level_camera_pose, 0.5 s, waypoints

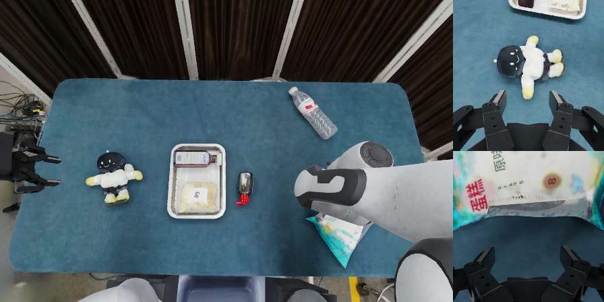R 318 831 188, 0 100 0, -72 0 -69, 85. L -480 709 210, 52 85 12, 22 0 -97, 56. Camera 868, 1 93 36, 100 -1 0
R579708297500600500428500431085 L380677303552585512522500403056

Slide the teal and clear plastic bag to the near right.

R578691299500600500428500431085
